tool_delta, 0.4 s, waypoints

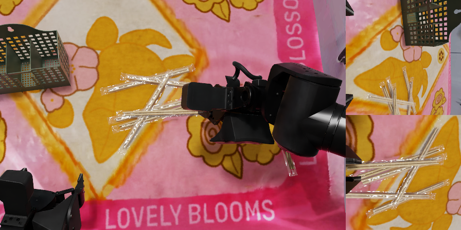R 73 890 288, -43 87 23, 5 -23 97, 17. L -235 859 142, 10 61 79, 99 -3 -11, 105. Camera 952, 0 96 29, 100 0 0

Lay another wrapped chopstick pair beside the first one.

R516500508504508485502
